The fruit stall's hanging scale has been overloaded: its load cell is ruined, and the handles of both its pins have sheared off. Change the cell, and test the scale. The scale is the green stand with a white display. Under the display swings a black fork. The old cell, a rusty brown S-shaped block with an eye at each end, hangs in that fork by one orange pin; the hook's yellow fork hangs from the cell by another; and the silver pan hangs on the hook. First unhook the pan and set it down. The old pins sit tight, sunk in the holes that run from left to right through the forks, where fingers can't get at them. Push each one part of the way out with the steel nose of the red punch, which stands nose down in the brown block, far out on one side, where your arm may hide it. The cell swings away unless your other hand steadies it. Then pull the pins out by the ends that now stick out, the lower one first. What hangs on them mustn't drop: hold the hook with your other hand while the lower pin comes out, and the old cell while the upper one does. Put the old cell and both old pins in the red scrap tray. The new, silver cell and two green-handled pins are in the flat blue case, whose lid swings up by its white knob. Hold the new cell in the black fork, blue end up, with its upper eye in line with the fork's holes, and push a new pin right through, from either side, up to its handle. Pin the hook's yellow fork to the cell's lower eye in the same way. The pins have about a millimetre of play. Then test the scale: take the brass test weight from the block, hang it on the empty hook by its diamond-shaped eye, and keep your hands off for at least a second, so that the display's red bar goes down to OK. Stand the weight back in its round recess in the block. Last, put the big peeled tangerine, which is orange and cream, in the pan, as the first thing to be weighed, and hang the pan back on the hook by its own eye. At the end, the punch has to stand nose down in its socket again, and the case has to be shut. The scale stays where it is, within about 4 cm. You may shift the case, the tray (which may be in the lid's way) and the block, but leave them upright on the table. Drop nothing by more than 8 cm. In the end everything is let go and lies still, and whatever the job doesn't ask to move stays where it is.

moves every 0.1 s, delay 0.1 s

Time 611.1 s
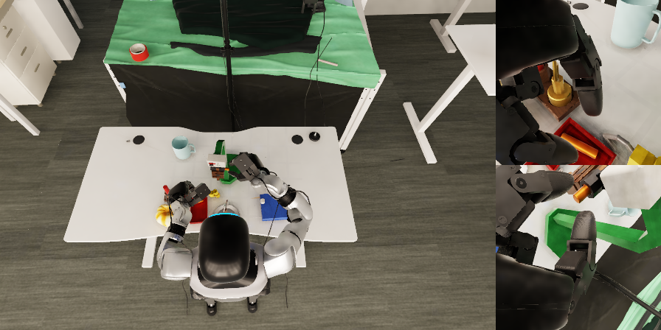C560 R486717376414550508510501600026e544715333 L446771373536593510526500403034e434739306

R490506502 L510469501501505479505
R496503502 L511468502502506478505
L511467503502506478505
L511467503502506478505
L510467503502506479505
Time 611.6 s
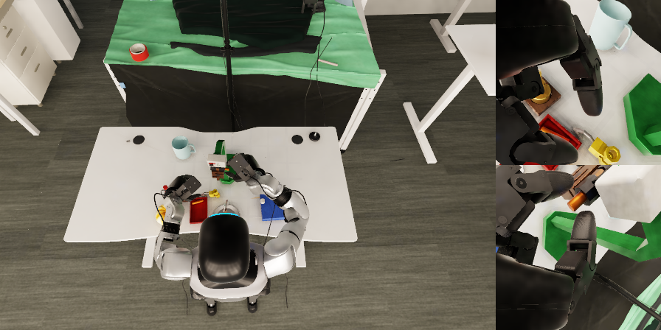C560 R484719376414550508510501599026e541717334 L451757374563577508518496402034e432738307

L510467503502506478505
L511467502502506478505
L512468502502506477505
L512469502502506477505
L511468502502507477505
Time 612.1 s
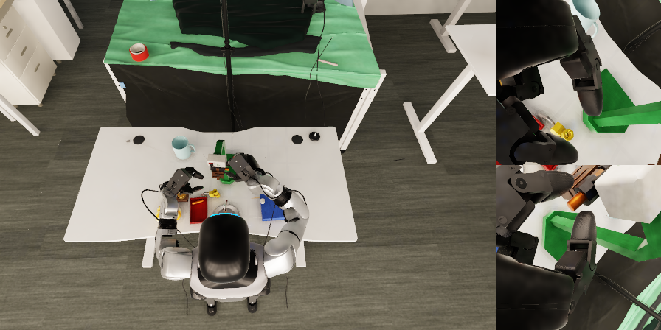C560 R483719376414551508510501599026e541716334 L456743376585553504508496400034e433737310

L511468502502507478505
L511468502502507478505
L515474501501506480505
L517480500500504484505
L517486500500503488505
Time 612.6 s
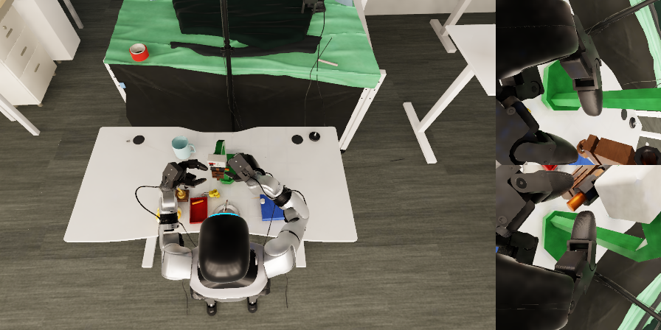C560 R483719376414551508510501599026e541717334 L462730377597525498498499400034e436736315

L512489500501503492505
L511494499501502496505
L511498499500501498505
L512500498500501499505
L511502498500501499505
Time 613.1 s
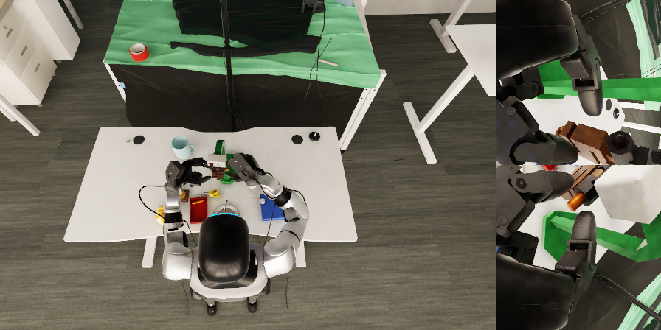C560 R483719376414551508510501599026e541717334 L466727377599516497496500400034e439737316

L511502498500501500505
L511502498500501500505
L510502498500501500505
L507503498500501500505
L504503499499501501505
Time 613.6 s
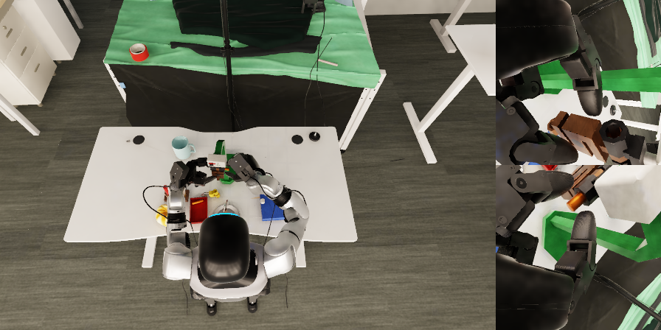C560 R483719376414551508510501599026e541717334 L470727377599514496496501400034e441737316

L503502499500501501505
L503502499500501501505
L503501499500501501505
L503501499500501501505
L502501499500501500505
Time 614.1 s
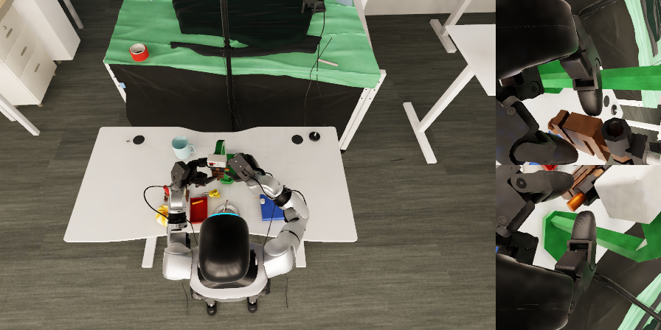C560 R483719376414551508510501599026e541717334 L471727377599515496496500400034e441738315

L501500499500501500505
L501500499500501500505
L500500500500500500505
L500500500500500500505
L500500500500500500505
R500500500500500500473 L500500500500500500464
R500500500500500500473 L500500500500500500464
R505501499500500500483 L500500500500500500477
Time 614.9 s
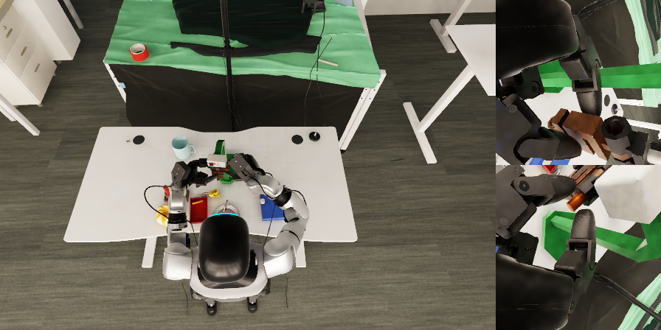C560 R483719376414551508510501599015e542716334 L471728377599515495495500400021e441738315

R511501498500500500494 L500500500500500500486
R515501498500500500494 L500500500500500500486
R517501498500500499494 L500500500500500500486
R511501499
R509501499
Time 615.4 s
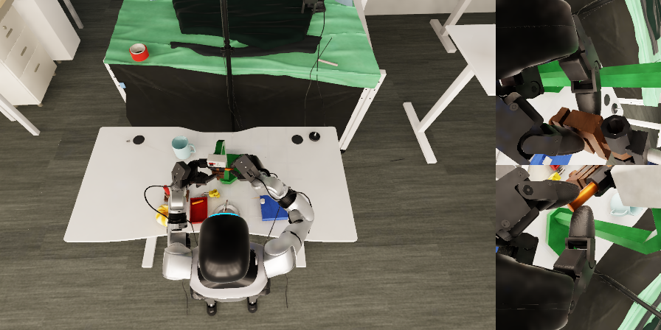C560 R488719376414551508509500600010e545716332 L471728377599515495495500400017e441738315

R509501499
R511501499
R510501499
R510501499
R510500499
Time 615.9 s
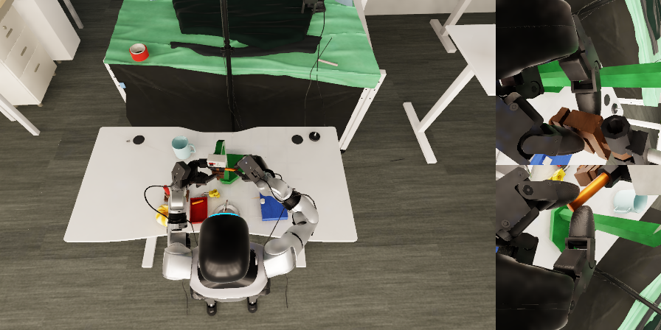C560 R491720375414551508509501600010e548716330 L471728377599515495495500400017e441738315

R509500500
R506499501
R503499501
R502499501
R502499501
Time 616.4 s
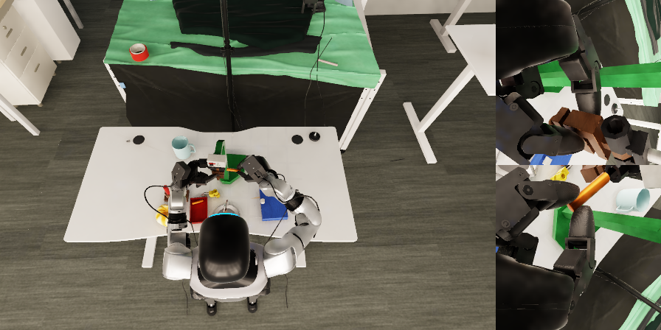C560 R493720375414551507509501600010e550715329 L471728377599515495495500400017e441738315

R502499501
R502499501
R502500501
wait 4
L499511500
L499522500
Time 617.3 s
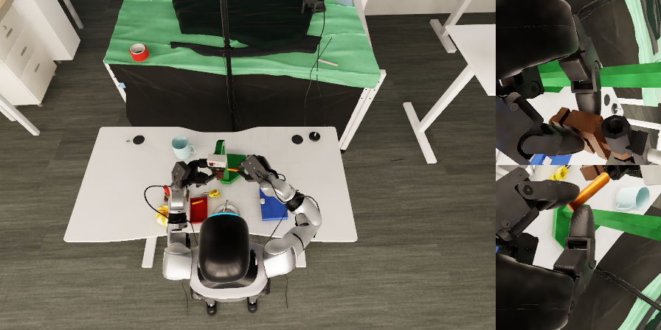C560 R494720375414551508510501600010e550715329 L471728377599515495495500400017e441738315

L496527498504503506490
L494524497508507512490
L491520495511510517490
L490518495511511517490
L491516494512511517490
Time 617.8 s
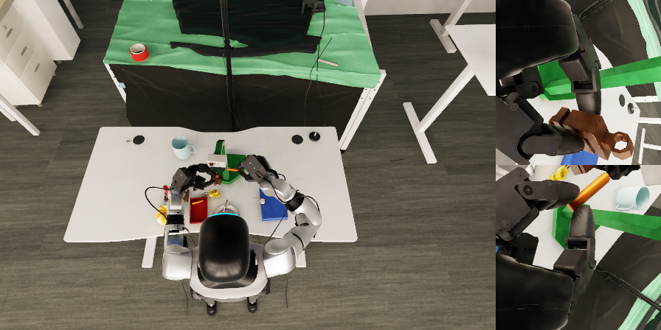C560 R494720375414551508510501600010e550715329 L468739375595530489487506401017e438738314

L491515495512510517490
L491514495512510518490
L490513496512511518490
L489513496512511517490
L489514496512510517490
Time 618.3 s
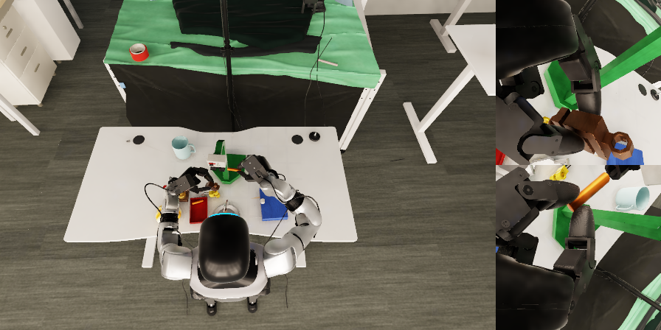C560 R494720375414551508510501600010e550715328 L464746373580557482468516407017e433735314

L489515495512510517490
L489514496512510517490
L488513496512510517490
L488513497512510516490
L488513497513509516490
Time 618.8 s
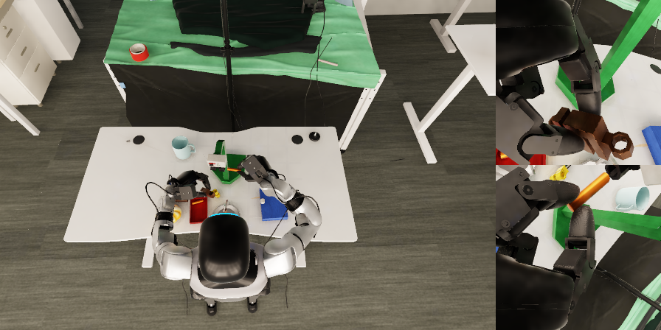C560 R494720375414551508510501600010e550715328 L459754370558579481448518417017e430733315

L489513497513509516490
L489513497512509517490
L488515496511509517490
L487514496511509517490
L487514496512509516490
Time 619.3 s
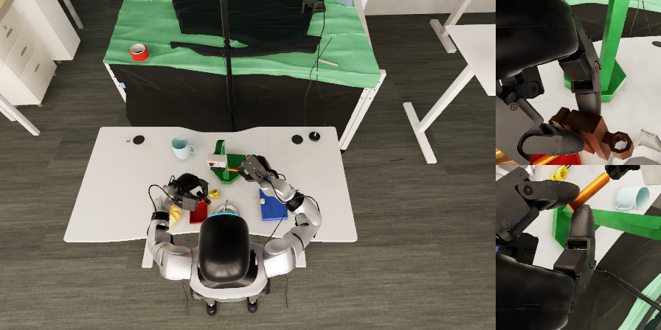C560 R494720375414551508510501600010e550715328 L455761367531594489431515429017e427731315

L488513497511508515490
L490511498510507513490
L492508499508506510490
L494504500505503506490
L494502500505502505490
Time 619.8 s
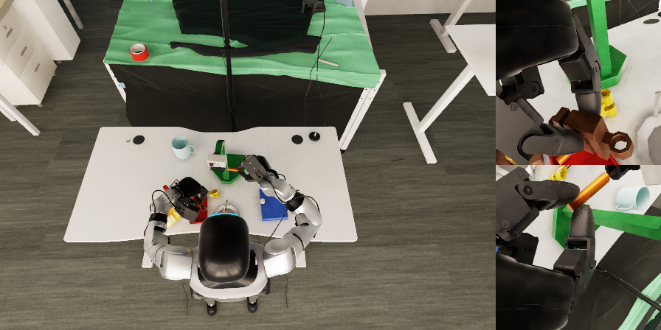C560 R494720375414551508510501600010e550715328 L451767365509600499420507441017e425730313

L494502501505502505490
L493503501506502506490
L493504501505502506490
L493504501505502505490
L494501502504500503490
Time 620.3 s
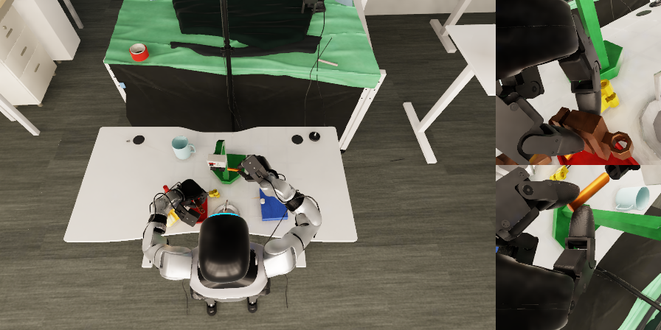C560 R494720375414551508510501600010e550715328 L449769364499600505416502446017e424730312

L496499502
L497498502
L497497503
L497497503
L497497503
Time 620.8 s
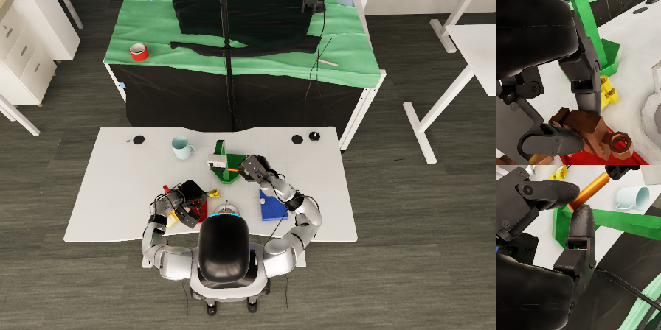C560 R494720375414551508510501600010e550715328 L449770363497600507414501448017e424730311

L498497503
L499498502
L500498501
L500499501
hold
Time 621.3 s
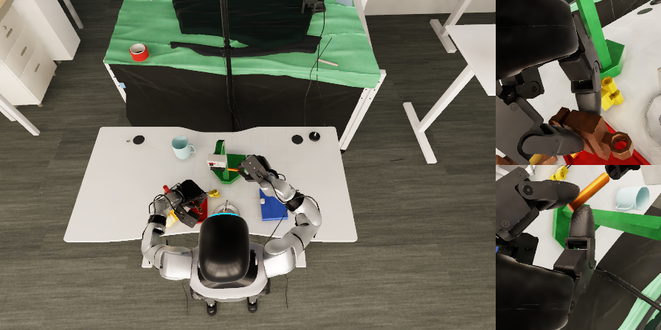C560 R494720375414551508510501600010e550715328 L448769364497600508415502447017e424730311

hold
hold
L500506500
L500513500
L500512500
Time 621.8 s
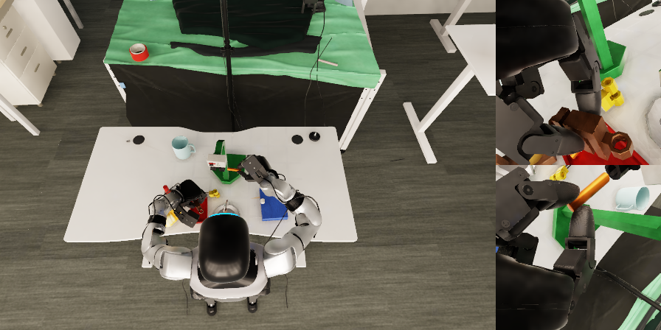C560 R494720375414551508510501600010e550715328 L448770364499600508416503446017e424730311

L501513499
L502512500
L502513500
L501509499
L501508499501501501490
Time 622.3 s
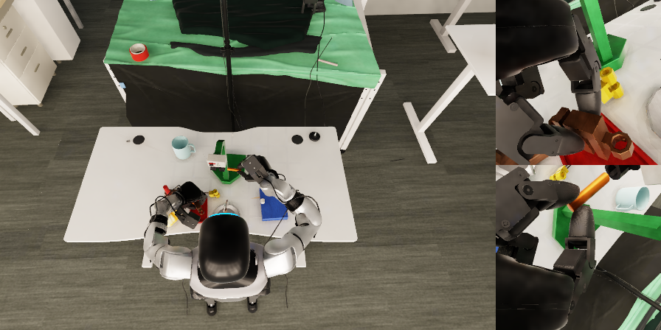C560 R494720375414551508510501600010e550715328 L448774365499600508417503445017e425730312

L501509499
L501511499
L501512498
L501509499
L501505499
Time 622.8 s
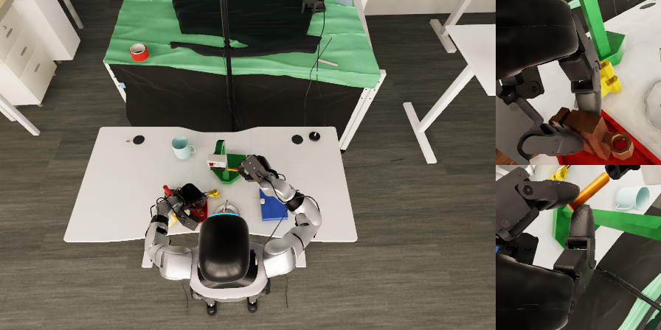C560 R494720375414551508510501600009e550715328 L448778365499600509416504445017e426731313

L501503499
L502502499
L502502499
L502502499
L502502499
hold
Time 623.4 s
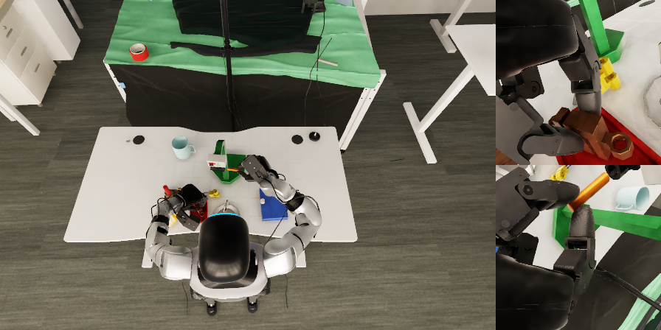C560 R494720375414551508510501600009e550715328 L448779364498600509416503445017e426731313

hold
hold
hold
L500499501500500500525
L500500500500500500525
R498511494500498499495 L499485499498499498518
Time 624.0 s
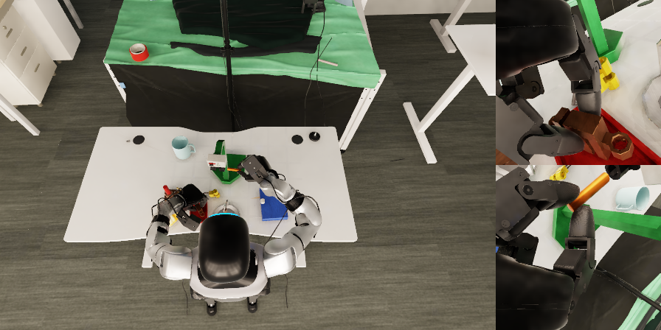C560 R494720375414551508510501600009e550716328 L448779365498600509416503446021e426731313

R497521488500496498495 L498471498496498497513
R495524485501495497495 L499464497496497495510
R487524484502494497495 L499470496493495491508
R481526483502493498495 L498476495489493488507
R483521487501495498495 L497484496490493489506
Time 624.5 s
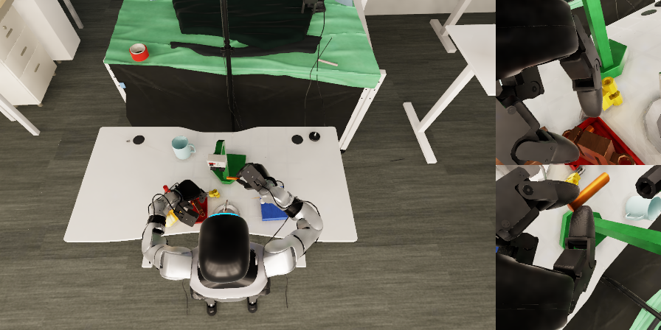C560 R492729370415553503505501600009e551720325 L448768364503600502418504443031e424730311

R483521485501494497495 L495485496490493489506
R481524482501493497495 L495483496489492488505
R485521484501494498495 L495486496490493490505
R491510491501496499495 L495484497489493489505
R496502496 L494483495487492488505
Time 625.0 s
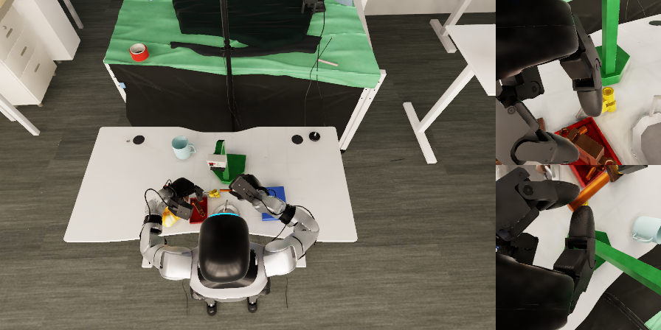C560 R486739364417556497497501600009e549725323 L448762362519597488424507435032e422729311

R496500497 L493479494485490486505
R497500497 L494477494486489485505
R497500497 L495478494485489484505
R497499497 L496478495486489484505
R498500498 L498478495486489484505
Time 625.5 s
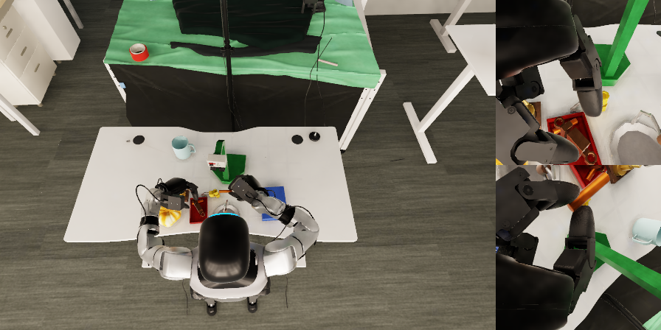C560 R485739364417556497496500600009e549725323 L446754359541587472436506424032e421729309

L499479495486488485505
L503479496487487485505
L506479497488486486505
L512480499490484487505
L516480501491482487505
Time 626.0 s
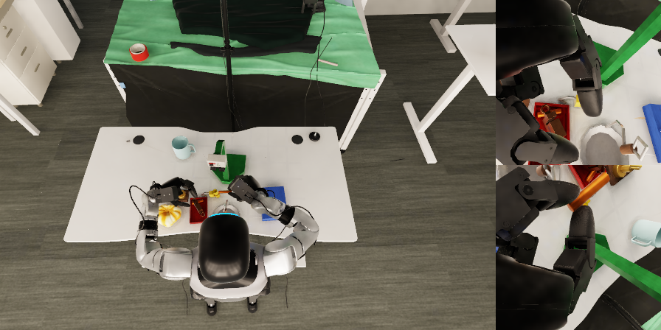C560 R485739363417556496495500600009e549725323 L448746358565569468452503412032e420730306

L524483504494480489505
L529485505496479490505
L530488506497480493505
L526491505497483495505
L521495503497486497505
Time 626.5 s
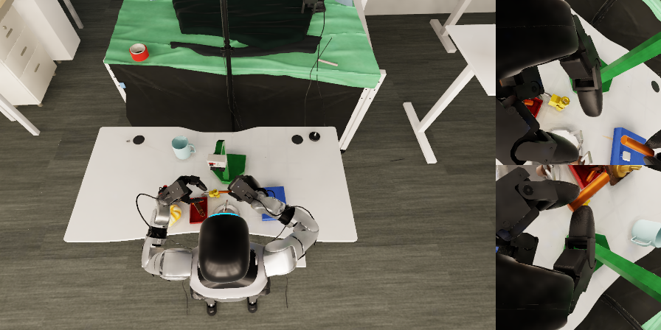C560 R485739363417556496495500600009e549725323 L460738360582554484480503402032e424735302

L512499502498491499505
L509499502499492500505
L509499502499493500505
L510499502500493499505
L509500501500494500505
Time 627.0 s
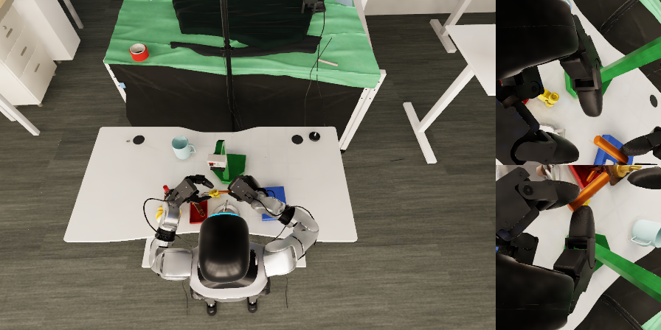C560 R485739363417556496495500600009e549725323 L467736362586550495494501400032e428738303

L508500501500495500505
L507500501499495500505
L507499501499495500505
L507500501499495500505
L504501500500497501505
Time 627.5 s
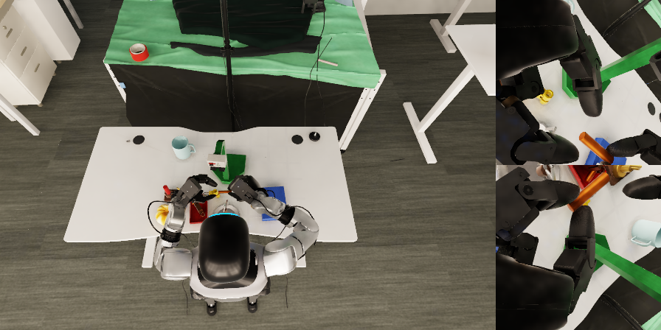C560 R485739363417556496495500600009e549725323 L470736363587549501501500400032e432739304

L501502500500499501505
L500502499500500502505
L500502499500500501505
L500502499500500501505
L499501500500500501505
L500501499500500501505
L500501499500500501505
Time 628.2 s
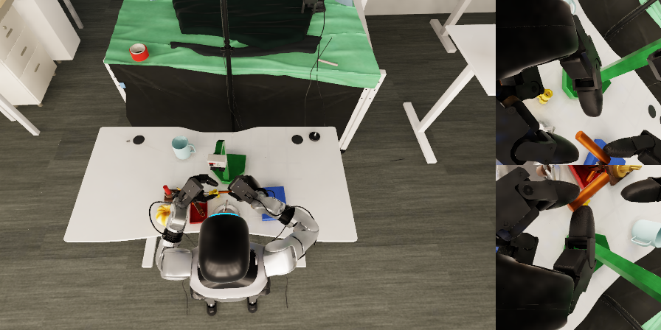C560 R485739363417556496495500600009e549725323 L471735363587549503503500400032e433740304

L500501499500500501505
L499501500500500500505
L499501500500500500505
L499501500500500500505
L499500500500500500505
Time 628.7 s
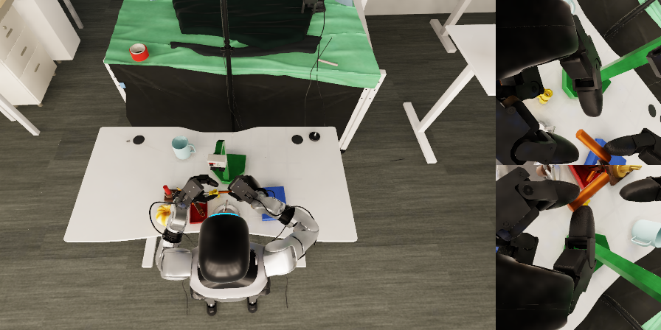C560 R485739363417556496495500600009e549725323 L471736362587549503503500400032e433740304

L499500500500500500505
L500500500500500500505
L500500500500500500505
L505503500500500500496
L509505500
L511506500
L508505500
L507504500
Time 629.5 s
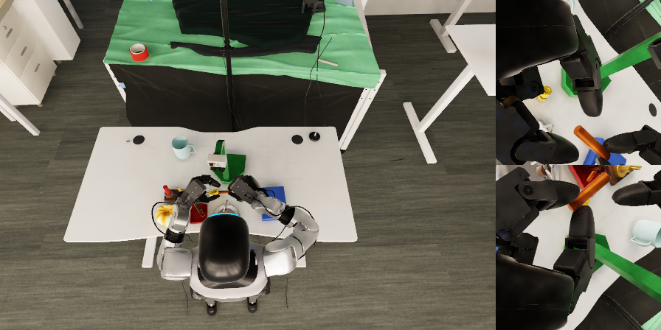C560 R485739363417556496495500600009e549725323 L473737363587549503503500400032e434740304

L508504500
L509504500
L509504500499500500500
L509504499
L506502499
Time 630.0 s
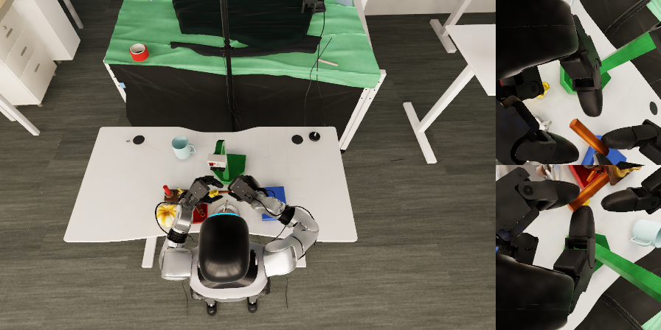C560 R485739363417556496495500600009e549725323 L476739363587550503503500400032e435741304

L504501500
L502500500
L502500500
L502499500
L502499500
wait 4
L501500500500500500469
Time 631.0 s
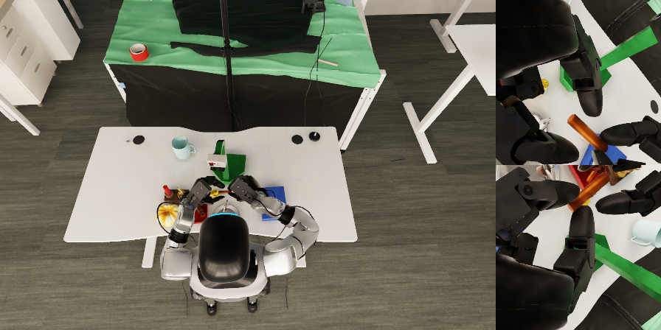C560 R485739363417556496495500600009e549725323 L477739363587550502503499400032e436741304

L501500500500500500469
L500500500500500500481
L499500500500500500494
L499499500501500500494
L499499500501500500494
R500500499500500500538
R500500499500500500538
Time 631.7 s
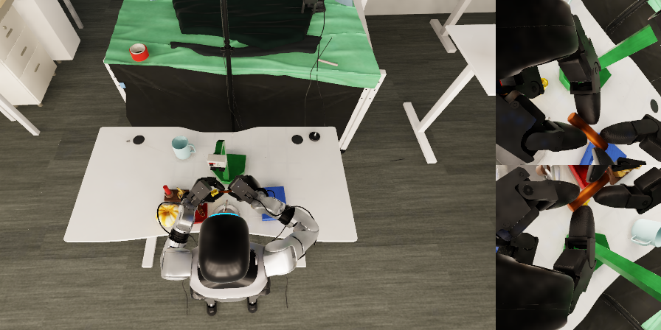C560 R485739363417556496496500600011e549725323 L477739363587550502503499400009e436741304

R500500500500500500529
R500500501500501500519
R500500501500501499513
R501500501500501499509
R501500501500500500507
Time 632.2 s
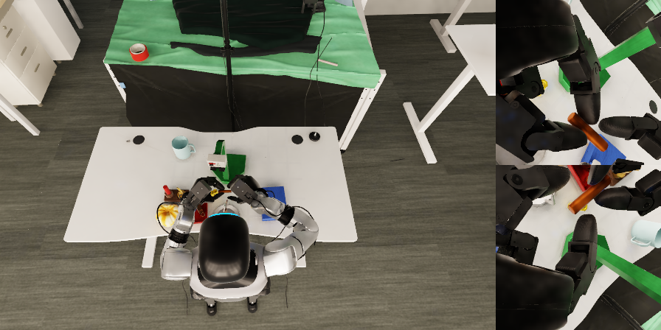C560 R485739363417556496495500600035e549725323 L477739363587550503503500400009e436741304

R501499501501500500506
R501499501501500500506
R501500501501500500505
R510494501500500500505
R519488501500500499505
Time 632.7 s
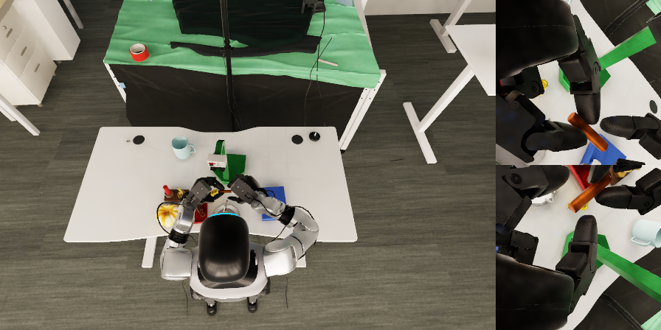C560 R485739363417556496495500600036e550724323 L477739363587550503503500400009e436741304

R523496501500500494505
R521507500499499489505
R521518502500499484505 L491509497499499508494
R522524503500500480505 L482518494499499516494
R523527504500500479505 L477524492499499522494
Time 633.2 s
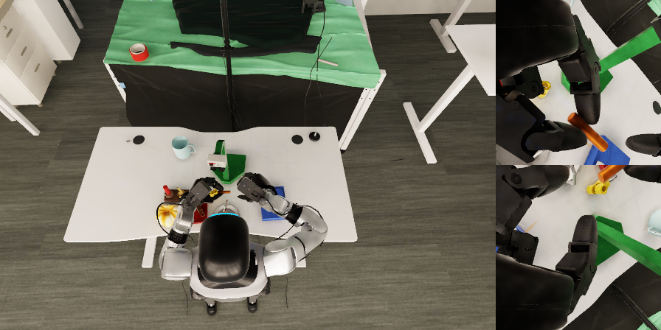C560 R495741365426567497495499600036e555719322 L475741362584554503504500400009e434741303

R524528504500500478505 L477525491500499522494
R525528505500500478505 L476525492500499522494
R525528505500501478505 L476524492500498522494
R526528505500501478505 L476523493501498523494
R527528505500501478505 L475524492501498523494
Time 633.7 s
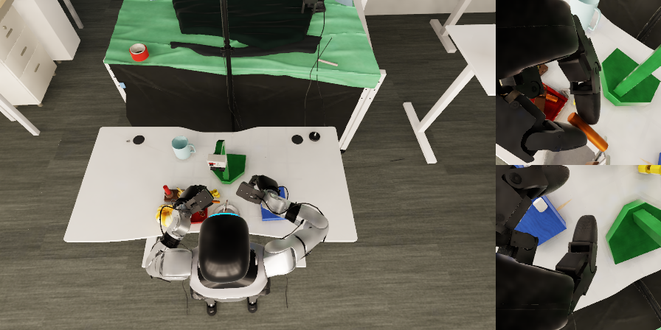C560 R504752367451587498494499600037e555717324 L464752358561579502505499400009e426737300

R526527505500501478505 L474525493500498523494
R526527505500501478505 L473525493500498523494
R526527505500500478505 L473525493500498523494
R525525505501500479505 L474524493501498522494
R519518504501500485505 L480517496501498516494
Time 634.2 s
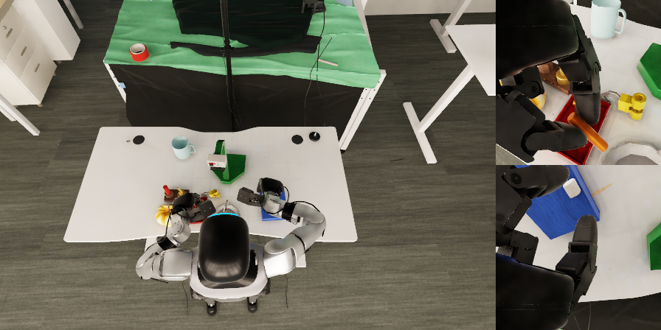C560 R514763369480598499494500600037e553716326 L454763353532595501505499400009e421734297

R511510502500501491505 L486517499501498511494
R506503502501501496505 L489517500501498508494
R503500502501500498505 L491517500501498506494
R503499502501500499505 L493513500501499505494
R503500501501500499505 L494508501501499504494
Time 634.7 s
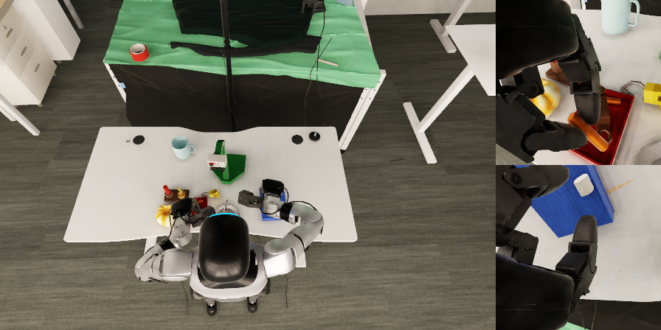C560 R517767369489599499494501600037e551717327 L450770352519598501506500400009e421734296

R502500501501501499505 L495507502
R502500501501501499505 L497507502
R502500501500501499505 L497508501
R501500500500500500505 L497509501
R500500500500500500505 L497509501
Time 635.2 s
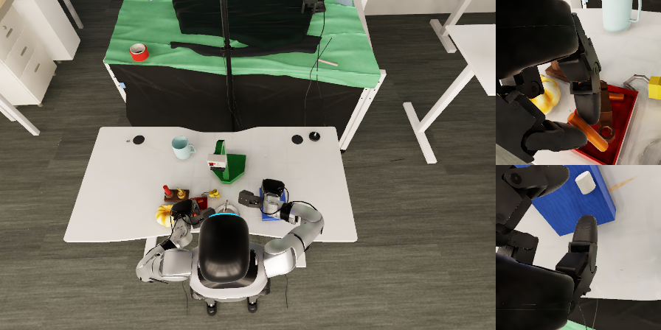C560 R518767370490599500495500600037e551717327 L449773352517599501506500400009e422735295

R499500500500500500505 L497507501
R499500500500500500505 L497504501
R500500500500500500505 L498502501
R500500500500500500505 L498501500
R500500500500500500505 L498501500
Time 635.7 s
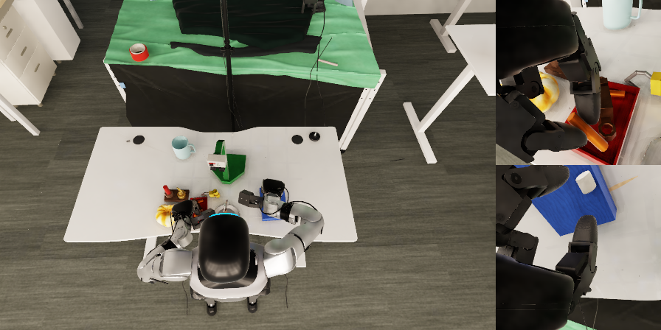C560 R518767370490600500495500600037e551717327 L449775352516599501506500400009e422735295

R500500500500500500505 L498501501
R500500500500500500505 L498500501
R500500500500500500505
R500500500500500500505
R500500500500500500505
R500500500500500500505
R500500500500500500505
R499508500500500500505 L499503500500500498494
R498514500499500500505 L499505500500500497494
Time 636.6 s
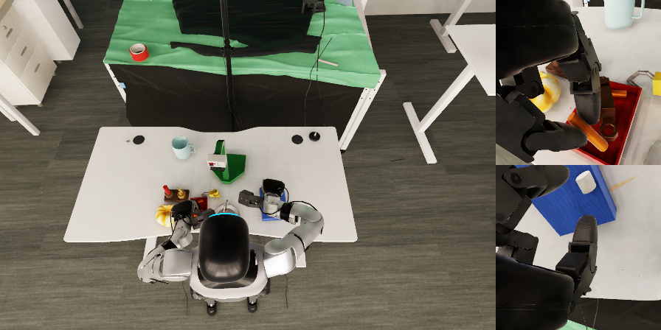C560 R518767370490600500495500600037e551717327 L449776352516599501507500400009e423735295

R499516500500500500505 L499507499500500496494
R500511500500500500505 L500505499499500497494
R500509500500500500505 L500505499499500497494
R500509500500499500505 L500504499
R500510499500499499505 L500504499500500497494
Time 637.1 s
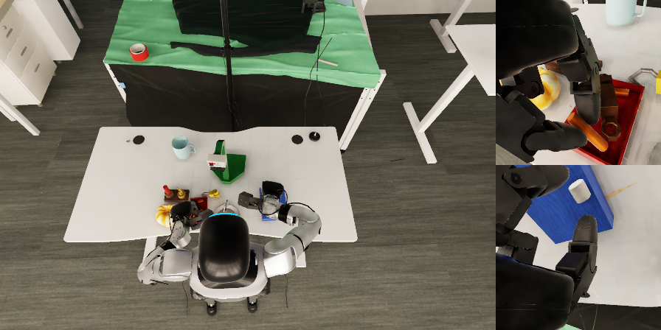C560 R517772370489599499495500600037e550720326 L448777352519598502507501400009e423735293

R500510499500499499505 L500505498499500497494
R499510499500500500505 L501505498499500497494
R499510499500500500505 L501505499499500497494
R499507499500500500505 L501503499
R500503500500500499505 L500502499
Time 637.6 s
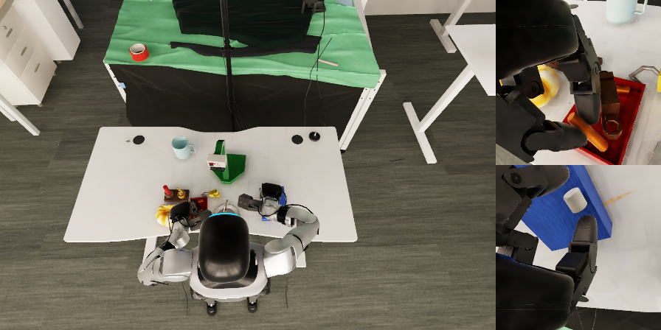C560 R517776370490599500495500600037e549722326 L447779352521598503508501400009e423736293

R500502499499499500505 L501502498
R500502499499499500505 L501502498
R500501499500499500505 L501502498
R501500500500500499505 L501501499
R501500500500500499505
